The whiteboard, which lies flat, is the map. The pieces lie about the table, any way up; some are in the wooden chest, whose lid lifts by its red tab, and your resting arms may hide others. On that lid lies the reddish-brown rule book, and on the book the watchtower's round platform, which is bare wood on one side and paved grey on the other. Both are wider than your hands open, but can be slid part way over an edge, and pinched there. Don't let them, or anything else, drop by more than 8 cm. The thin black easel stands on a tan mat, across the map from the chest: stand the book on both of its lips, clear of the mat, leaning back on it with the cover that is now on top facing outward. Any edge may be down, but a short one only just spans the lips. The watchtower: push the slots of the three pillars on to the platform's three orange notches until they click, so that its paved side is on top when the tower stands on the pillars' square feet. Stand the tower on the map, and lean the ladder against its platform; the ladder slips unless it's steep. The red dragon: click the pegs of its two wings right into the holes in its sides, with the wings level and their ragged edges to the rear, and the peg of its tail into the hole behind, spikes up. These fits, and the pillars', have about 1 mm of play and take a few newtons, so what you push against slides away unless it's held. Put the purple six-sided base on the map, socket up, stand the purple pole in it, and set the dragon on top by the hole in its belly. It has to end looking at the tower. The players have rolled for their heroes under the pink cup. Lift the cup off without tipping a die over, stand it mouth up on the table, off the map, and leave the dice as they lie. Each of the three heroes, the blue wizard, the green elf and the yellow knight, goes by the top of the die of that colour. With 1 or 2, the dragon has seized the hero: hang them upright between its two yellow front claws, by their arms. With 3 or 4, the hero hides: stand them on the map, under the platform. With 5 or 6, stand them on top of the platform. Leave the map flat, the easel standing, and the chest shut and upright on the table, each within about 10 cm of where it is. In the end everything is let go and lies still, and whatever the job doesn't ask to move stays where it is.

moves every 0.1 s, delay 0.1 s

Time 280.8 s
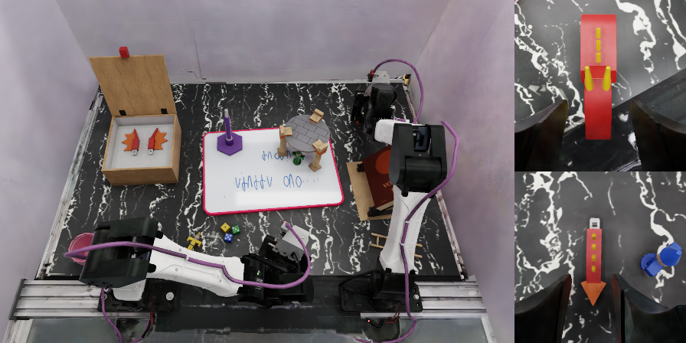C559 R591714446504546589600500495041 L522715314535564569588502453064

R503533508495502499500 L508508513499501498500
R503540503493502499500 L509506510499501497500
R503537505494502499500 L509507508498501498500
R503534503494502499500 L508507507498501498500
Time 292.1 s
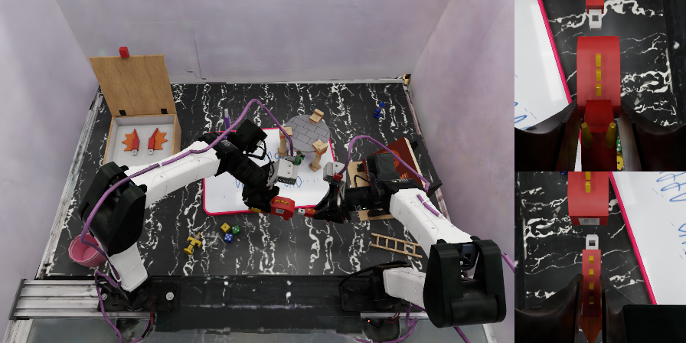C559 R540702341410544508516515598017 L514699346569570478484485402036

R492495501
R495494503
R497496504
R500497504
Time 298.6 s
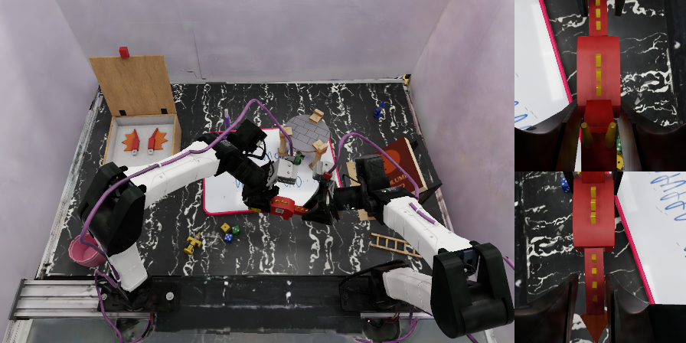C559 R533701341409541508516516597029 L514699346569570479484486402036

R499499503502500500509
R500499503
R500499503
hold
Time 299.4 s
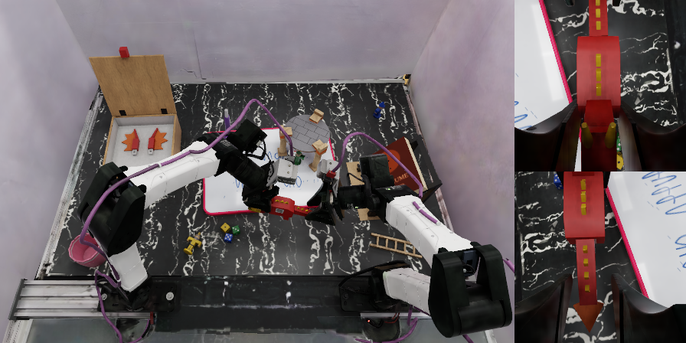C559 R538700343410542512520514597040 L514699346569570479485486402036

R519465486499495502500 L498504507502479500490
R509460481497494502500 L498503511504478501490
R501453480496494503500 L501502515505478501490
R498464482496495504500 L502504516505475501490
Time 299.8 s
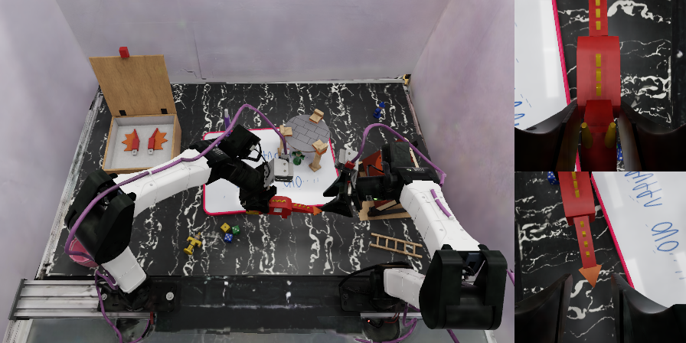C559 R545691345411543514520510597040 L513699346571569490500485401036

R497477483496496504500 L500506515505473501490
R497491484495497504500 L499506517506470501490
R497494487496498503500 L500504519507468500490
R497493491497498504500 L500502521508467500490
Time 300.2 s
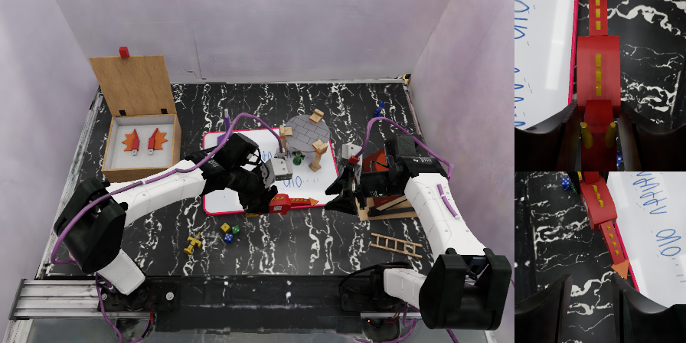C559 R545685342411544510517512598040 L511701348570571508524487404036

R497492493498499504500 L500502523508466500490
R498493494499499503500 L499501524508466500490
R498494497 L498501525508465499490
R499495499 L497501524509465499490
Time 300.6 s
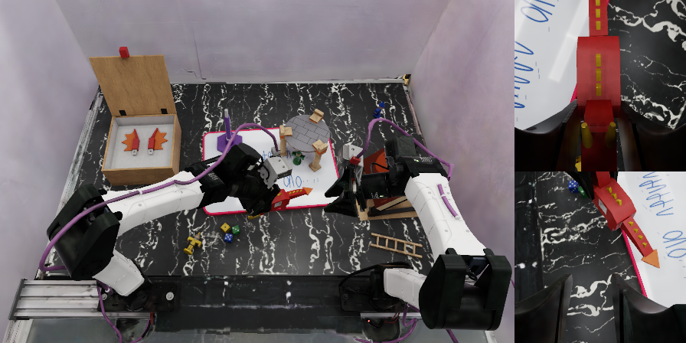C559 R545684341410542509516514598040 L511703349565572525546490412036

R500497500 L496500524509465499490
R500499501 L496498524509465499490
L495497525510464499490
L494499524510464499490
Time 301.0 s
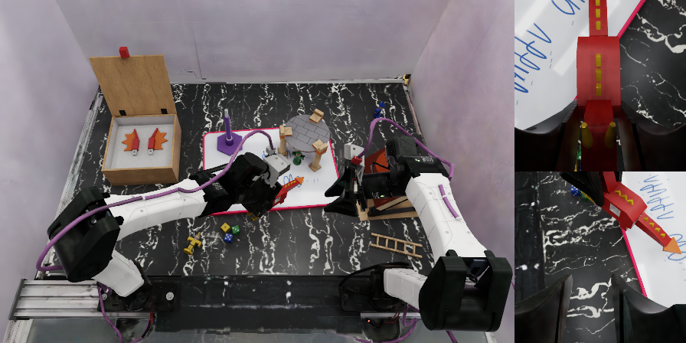C559 R545683340409541509516514598040 L511704352555572543567493426036

L493500524510464499490
L493502524509463500490
L493503525509463500490
L493502524510463501490
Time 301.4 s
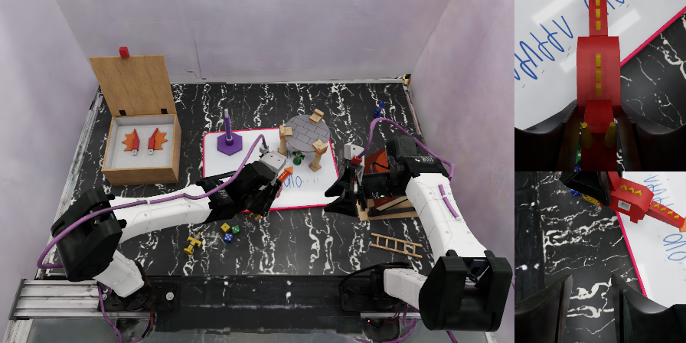C559 R545683340409541509516514598040 L510704354541570558584495446036

L493499523510463501490
L492501520510470501490
L491504518509478502490
L489507515508484503490
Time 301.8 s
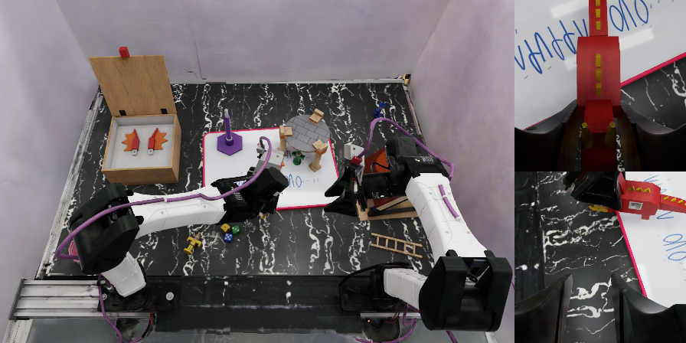C559 R545683340409541509516514598040 L510706356526568568595496469036

L490508514507488503490
L491510513507490504490
L492511512507491504490
L492509512507491504490
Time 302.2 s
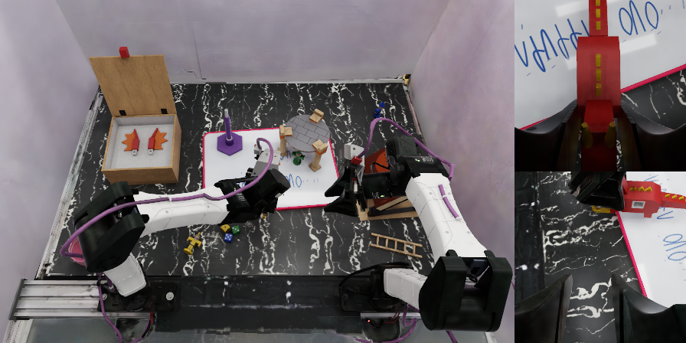C559 R545683340409541509516514598040 L510707357522568570597496474036

L492507512508492503490
L492505512508492503490
L492504511508493503490
L492504511507493504490
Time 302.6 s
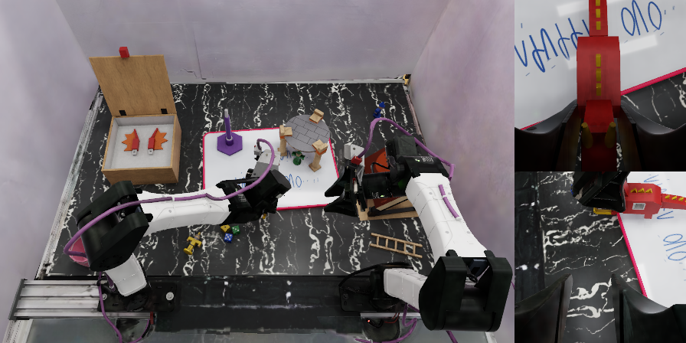C559 R545683340409541509516514598040 L510708358521568570597496476036

L491504510507493504490
L491504509507494504490
L492502508506495503490
L494499506505496502490
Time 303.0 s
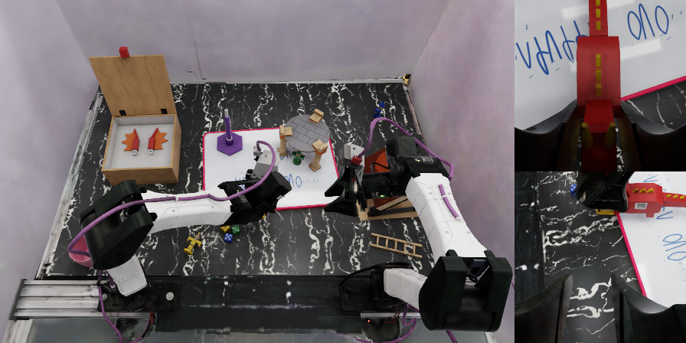C559 R545683341409541509516514598040 L509710359518567573598498478036

L497496505504497501490
L499497503502498501490
L499498501
hold
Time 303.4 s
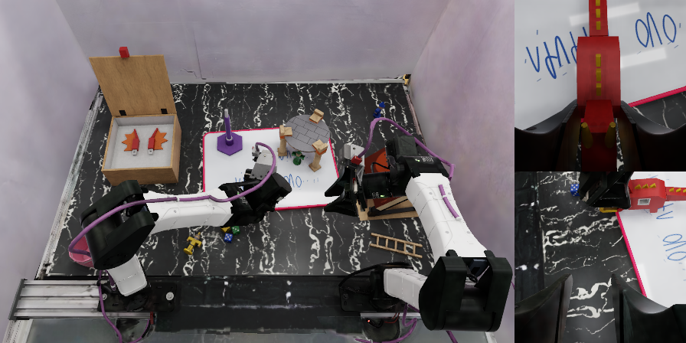C559 R545683341409541509516514598040 L507710360514564576598500481036

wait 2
L501505500
L501510500
L501511500
L502512500
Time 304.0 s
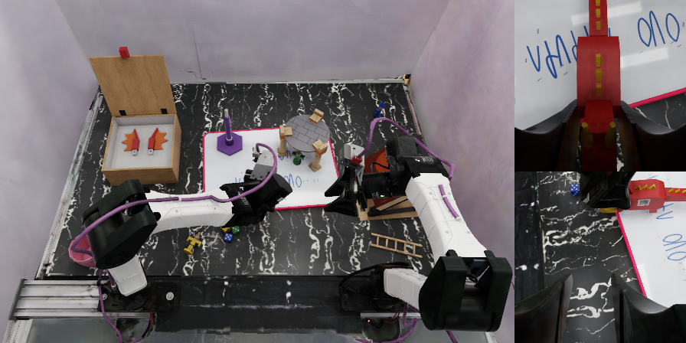C559 R545683341409541509516514598040 L507711360513564576598501482036

L502512500
L501512500
L500513499
L499513499
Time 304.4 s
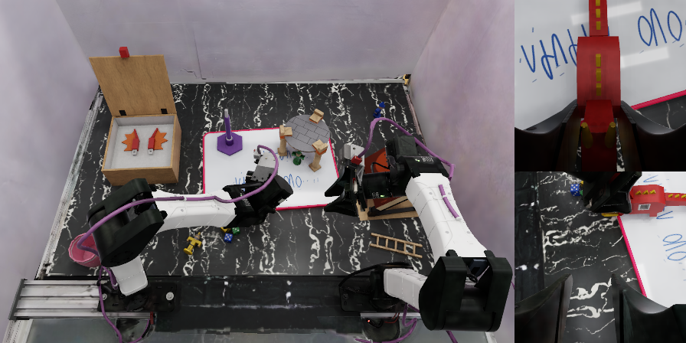C559 R545683341409541509516514598040 L508713361513564576598501482036

L500511499501500499490
L500510499
L500509499
L500507499
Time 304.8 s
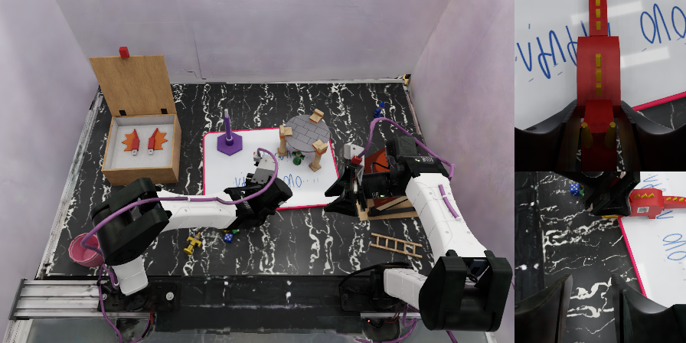C559 R545683341409541509516514598040 L508716361513564576598501482036

L499506499
L498505499
L498504499
L498504499
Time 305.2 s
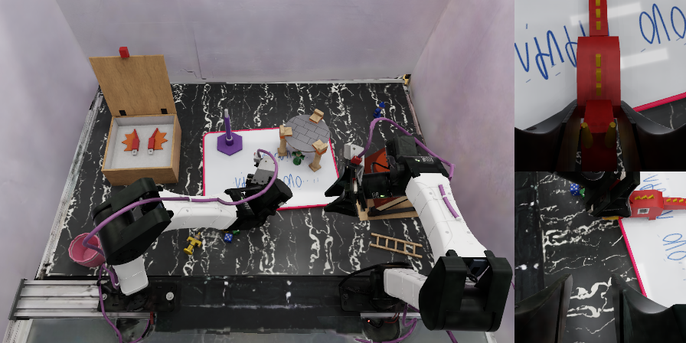C559 R545683341409541509516514598040 L508716361514563576598500482036

L498504499
L498504499
L499503499
L499502499
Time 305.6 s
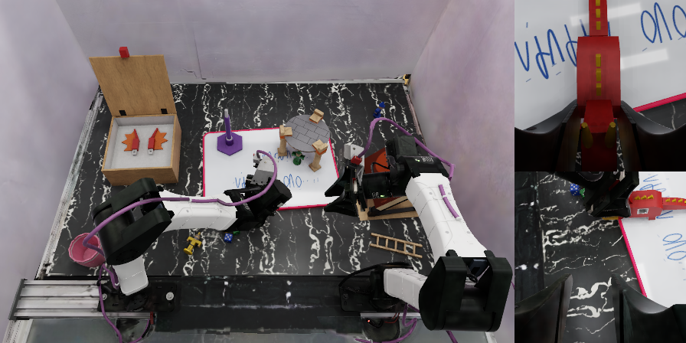C559 R545683341409541509516514598040 L508717361514563576598500482036

L499502499
L499502499
L499502499
L499502499
L499502499
L499502499
L499502499
L499502499
L499502499
L499502499
L500502499
L500502499
L499502499
L500502499
L500502499
L500502499
L500502499
L499502499499500501528
L500502499499501501528
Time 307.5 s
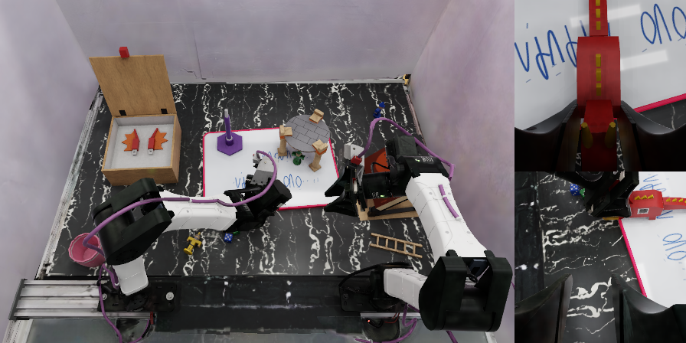C559 R545683341409541509516514598040 L508717361514563577598500482036

L500502499499501501527
hold
L500498499
L500498500
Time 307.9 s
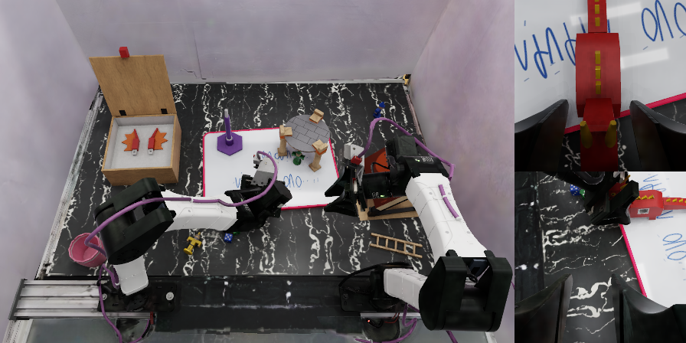C559 R545683341409541509516514598040 L508718360514564576598501482063

L499497500
L499497500
L499497500
L500497500
L500497500
L501497500
L501497501
L501497501
L500497501
L501497501
L501497500
L501497500
L501497500
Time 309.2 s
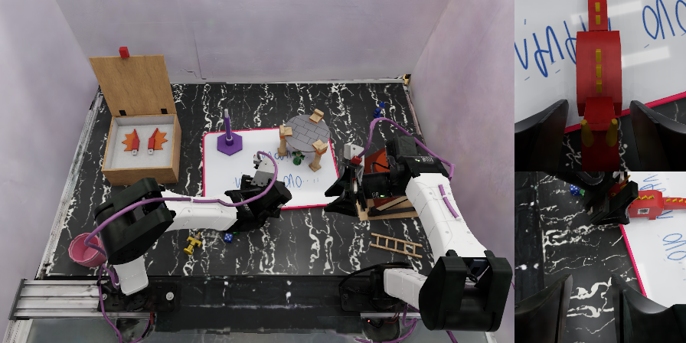C559 R545683341409541509516514598040 L508718360514564576598501481063

L500498501
hold
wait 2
L499492491
L497483482
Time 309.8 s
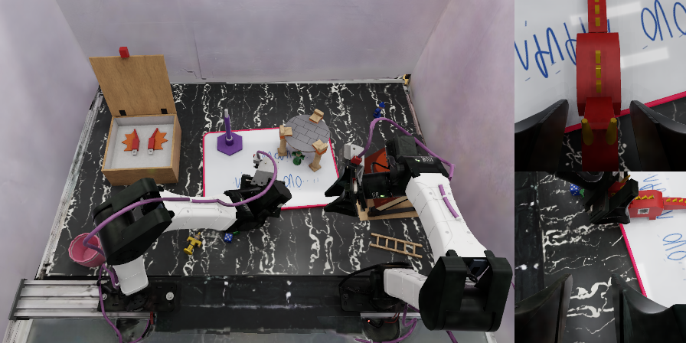C559 R545683341409541509516514598040 L508717360514564576598501481063

L495474474
L494469471
R496493498497500495500 L494465477503497497500
R492486496495501491500 L495463485505496494500
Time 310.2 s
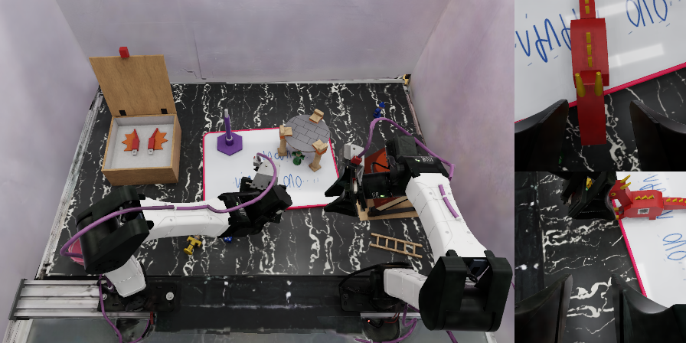C559 R545683341409541509516514598040 L508709353518563575597499477063

R489479495493501486500 L499458490507497492500
R484464501494506482500 L503445493510498487500
R481456505494512479500 L506434493512499484500
R478461515494517482500 L504434494512499483500
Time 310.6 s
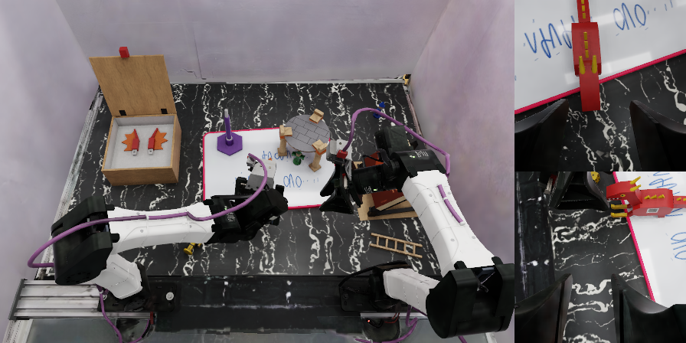C559 R540678339415552504516517597040 L508696348525557578597493475063

R478468525495521486500 L502438496511498484500
R478476535497524490500 L501444497510498486500
R483484534498520493500 L502460499507497491500
R479488535501520496500 L499461498507498491500
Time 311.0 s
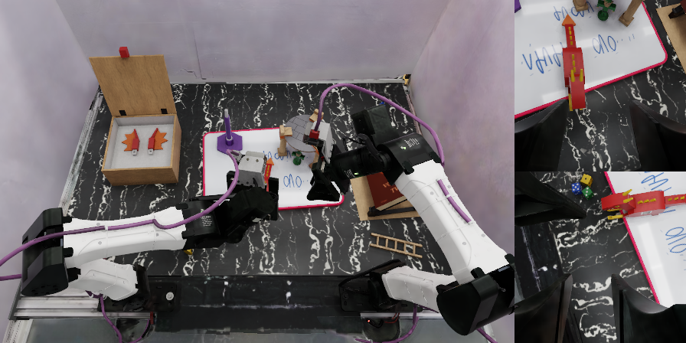C559 R532669342425565510529519594040 L508679345534545583594479472063

R477489536503521498500 L496459497508498490500
R469489539505521498500 L492453495509498489500
R474487536506518500500 L493460497508498491500
R478488528506519500500 L488463498508496491500
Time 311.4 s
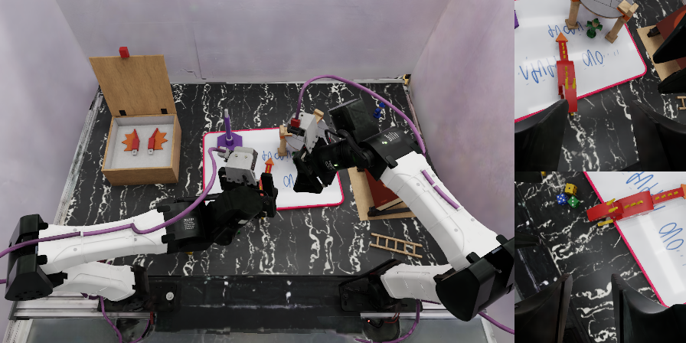C559 R524671348432571519546520587040 L506666343539534585591470470063

R483490518505520500500 L483465500509494491500
R481491510505521499500 L478461498510494489500
R486495498503522498500 L470478505510490492500
R493498490502524497500 L465500512508486498500
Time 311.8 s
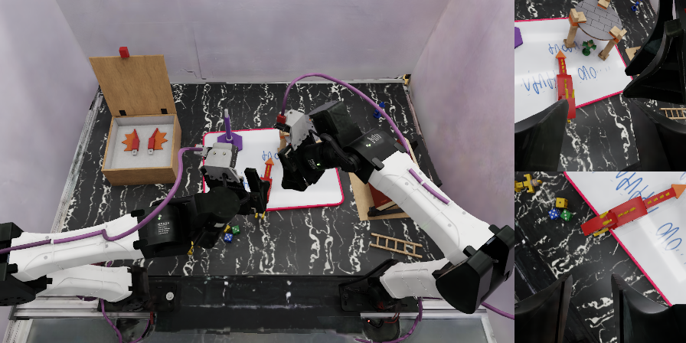C559 R519672348439574528558518579040 L499654341540523589588463470063

R500500484502524497500 L466521517506484504500
R508501477502524497500 L469531520503484507493
R514503473502524496500 L469533522501483508493
R518507470501524495500 L468533523500484508495
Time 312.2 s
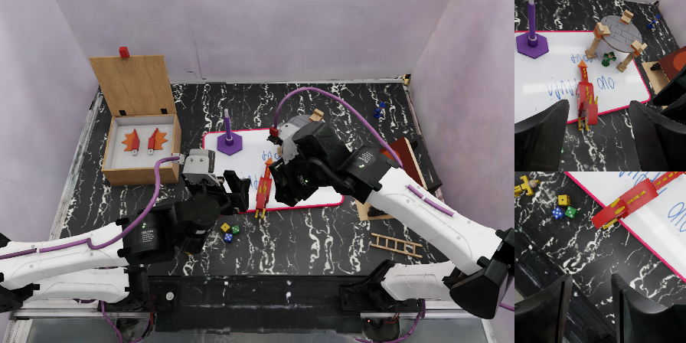C559 R519674338447577536570516569040 L489662345527522594593469481057

R516505480501520495500 L476522517500487505500
R518510482503521495506 L474523516499488505500
R519514482504521494506 L472523515498488504500
R521519474506522493505 L465529517497487506500
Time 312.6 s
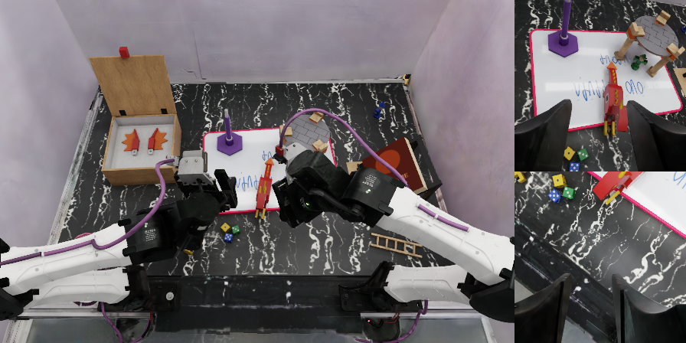C559 R522677329456580541579513560043 L482667349517523596596473490057

R518511482506519495500 L471525513497489505500
R513513490509520496500 L469523511495490503494
R507518494512521496500 L467522509493490502494
R503525492515521495500 L459525510491488501495
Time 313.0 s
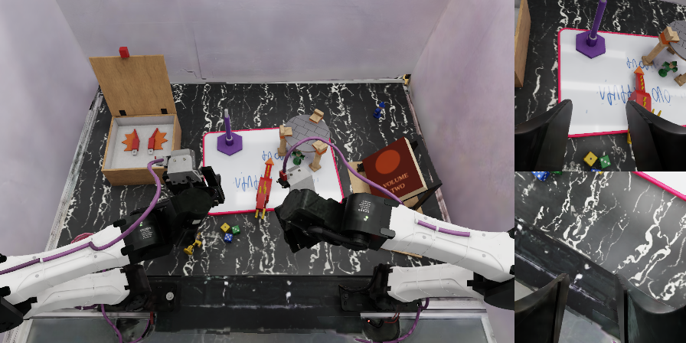C559 R525683319466582546586506551045 L472672353505526597597477501054

R501520496513518496500 L469523506491492501500
R495518505516519499500 L470520502490493498500
R488517511518519501500 L468517499488494495500
R482521511521519501500 L460515499487493492500
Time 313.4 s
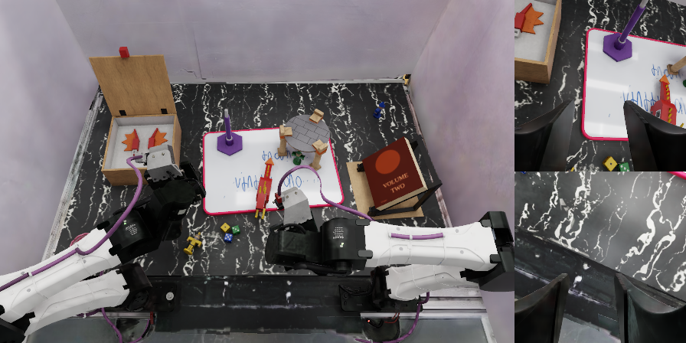C559 R524691314477580556591497541045 L460675355495531595596475513051

R476524515522518502500 L458509499484494489500
R473521522525519505500 L462502498483497486500
R476512524523517508500 L475499498484501487500
R477506528523515509500 L487504510483507491500
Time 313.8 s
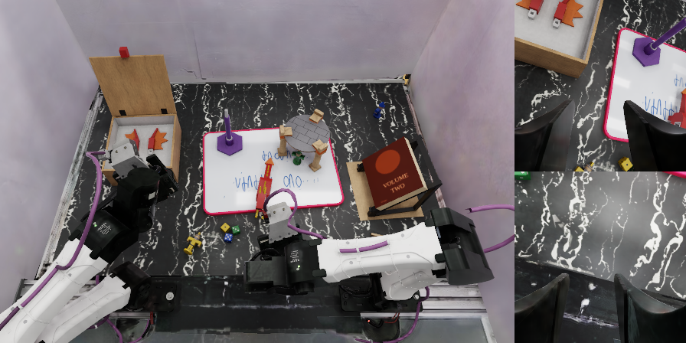C559 R519702315491572569595486527045 L443675355486541590590467529051

R477500530523514510500 L495511522482512495500
R476497532524513510500 L497515532481514498500
R476495534524513509500 L496520538482514500500
R476490537524512510500 L498520539485515500500
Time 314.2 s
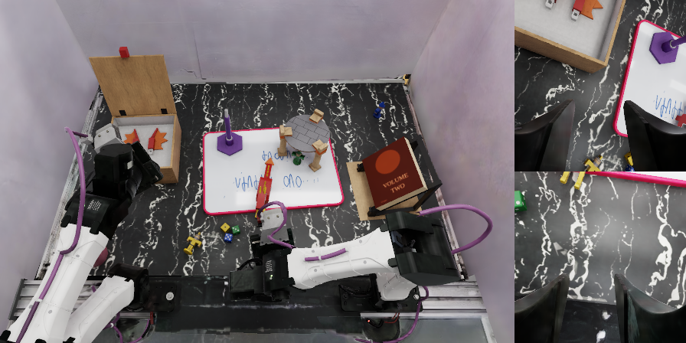C559 R515708320498561579598485514045 L435679360489558581589469535051

R477487539524512510500 L496518540489514501500
R481485532521509509500 L497508534495511501500
R483484532521508508500 L495506536498510501500
R485484534522508508500 L492507539498510502500
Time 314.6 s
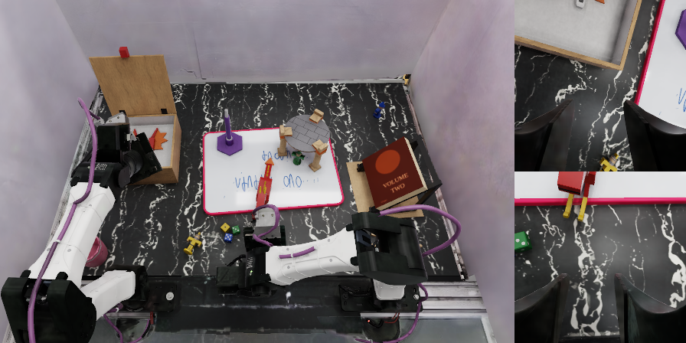C559 R511711328505550587599488501045 L432689367495573568592477531051

R484483539523509508500 L486513545496510503500
R486484533521507506500 L489511539497508503500
R486483534522507506500 L489512538497509504500
R487481536523506506500 L488509541497510505500
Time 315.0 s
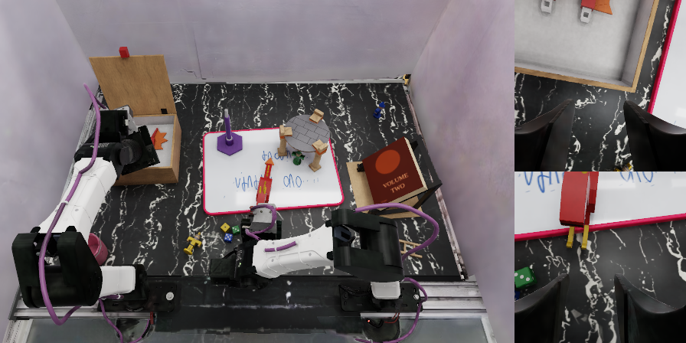C559 R509712336512539591599492491045 L429695375497579561595483527051

R487481540525507505500 L484511547495511506500
R491481533521505503500 L485512547493512508500
R491481521517502503500 L488509540493513508500
R493480511513499501500 L492504533493513508500
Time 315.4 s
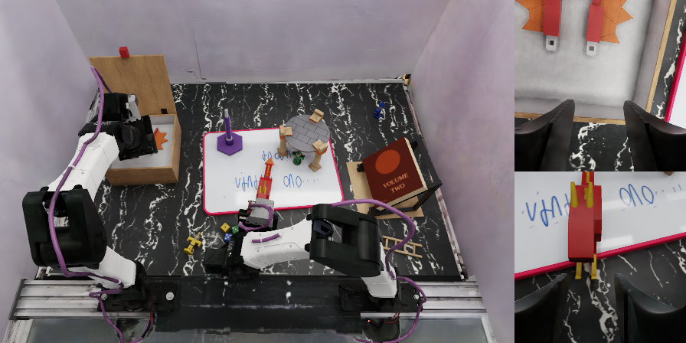C559 R507712345518528594598498482045 L424698387497583556598491519051

R493480507511498501500 L493502524494510506500
R494481507509498500500 L495507518495507505500
R494482506509499499500 L496511512495505503500
R495483506508499499500 L497513510496504502500
